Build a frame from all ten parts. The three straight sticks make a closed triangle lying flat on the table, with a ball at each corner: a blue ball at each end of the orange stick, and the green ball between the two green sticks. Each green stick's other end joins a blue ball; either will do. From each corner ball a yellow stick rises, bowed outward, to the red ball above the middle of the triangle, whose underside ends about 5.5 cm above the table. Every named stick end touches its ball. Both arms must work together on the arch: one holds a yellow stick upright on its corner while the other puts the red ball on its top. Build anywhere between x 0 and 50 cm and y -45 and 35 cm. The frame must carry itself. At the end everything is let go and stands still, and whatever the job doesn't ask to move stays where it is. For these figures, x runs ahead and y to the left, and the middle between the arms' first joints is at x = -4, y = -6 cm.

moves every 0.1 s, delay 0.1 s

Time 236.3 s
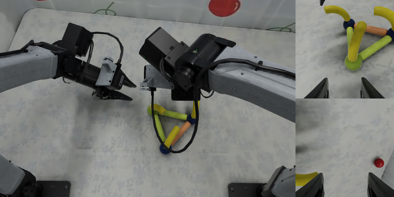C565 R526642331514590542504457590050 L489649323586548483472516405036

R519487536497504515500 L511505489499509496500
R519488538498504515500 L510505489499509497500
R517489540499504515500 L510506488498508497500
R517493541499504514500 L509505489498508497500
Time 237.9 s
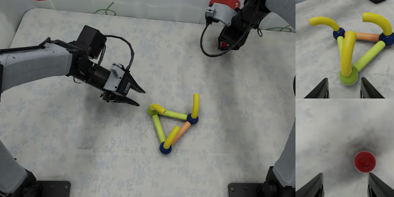C565 R558656371481597515547496588050 L493651320585544472461518410036

R507494514500501505500
R507493513501501504500
R507493512501501504500
R506493510501501503500
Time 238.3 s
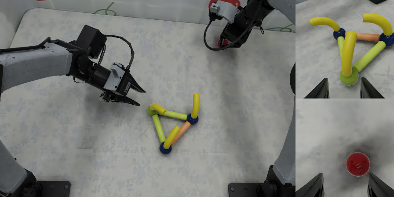C565 R559658373478597513550500587050 L494651320585544472461518410036

R506493511501501503500
R506493511501501503500
R505493510502500503500
R505491508502500502500
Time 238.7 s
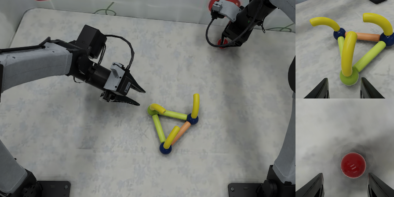C565 R561660375475596511551503586050 L494651320585544472461518410036

R503490506503499501500
R502489507503499501500
R502489506504499501500
R502489506504499500500
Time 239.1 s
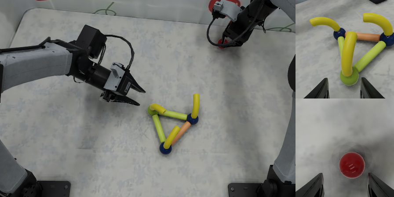C565 R561659375474596511551504586050 L494651320585544472461518410036

R502490506503499500500
R502490505503499500500
R501493504
hold
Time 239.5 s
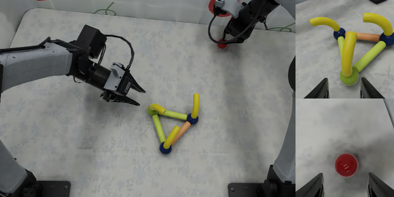C565 R561657377474596513550502586050 L494651320585544472461518410036

hold
hold
R500506500 L507503497503500500500
R499512501 L514507493505500500500
R499513501 L512507493504500500500
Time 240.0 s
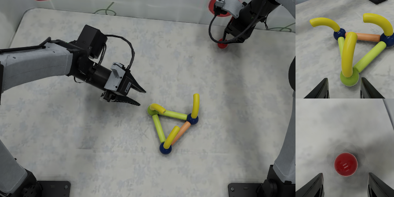C565 R561657377474596513550502586050 L495651320585544472461519410036

R499517501 L511508494505499501500
R499519502 L511505499507498500500
R499520503 L511506498507498501500
R499520502 L509504498506498500500
